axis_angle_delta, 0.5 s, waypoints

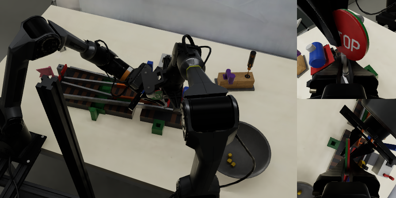R 260 -100 169, 14 27 -95, 81 53 26, 6. L 271 -89 117, -9 -92 -37, -91 23 -35, 12. Camera -360 -317 960, 57 25 -78, 40 -92 0

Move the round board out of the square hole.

right gripper: 2.0
left position: 0.0 0.0 0.0; gripper: 0.0
